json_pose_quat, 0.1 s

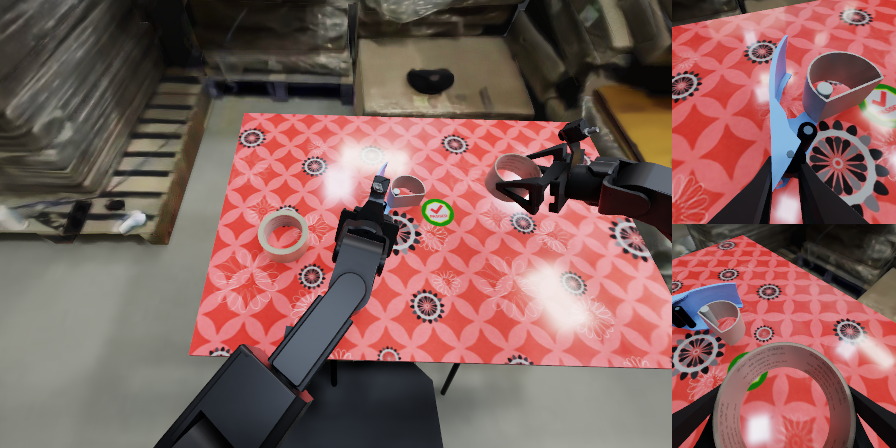R 562 -322 141, 60 60 -53, 71 -71 -1, 82. L 519 -60 66, 77 -24 -59, -32 -95 -3, 19. Base. Camera 214 27 576, 49 -3 -87, -2 -100 2
{"right": {"position": [0.562, -0.322, 0.141], "rotation": [0.188, -0.808, -0.332, -0.449], "gripper": 0.082}, "left": {"position": [0.519, -0.060, 0.066], "rotation": [0.060, 0.879, -0.151, 0.448], "gripper": 0.019}, "base": [0.000, 0.000, 0.000]}

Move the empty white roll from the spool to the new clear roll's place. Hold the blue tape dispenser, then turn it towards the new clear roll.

{"right": {"rotation": [0.188, -0.808, -0.331, -0.450], "gripper": 0.041}, "left": {"position": [0.516, -0.066, 0.071], "rotation": [0.043, 0.885, -0.096, 0.454], "gripper": 0.000}}
